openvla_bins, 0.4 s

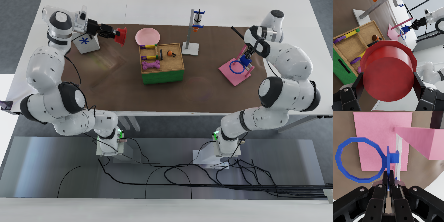R 548 -365 1215, -1 35 94, 81 -54 21, 6. L -274 -424 1013, 87 11 48, 46 12 -88, 75. Camera 1193, 1 -36 -93

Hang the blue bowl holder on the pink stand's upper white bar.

133 128 138 128 128 128 1 128 128 128 128 128 128 100
